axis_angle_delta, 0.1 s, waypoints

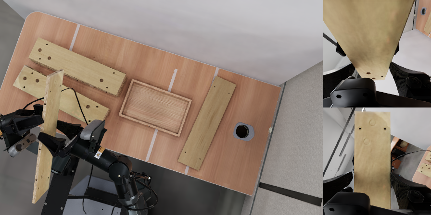R 104 114 476, 17 98 7, 42 -1 -91, 99. L 139 138 488, 51 -83 23, 41 0 -91, 92. Camera 137 -197 1521, 12 4 -99, 33 -94 0

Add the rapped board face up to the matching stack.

right position: 0.1 -0.8 -0.2; rotation: -0.75 0.52 0.41 0.2; gripper: 10.0
left position: 0.0 0.2 0.1; rotation: -0.32 0.61 -0.72 0.8; gripper: 5.1
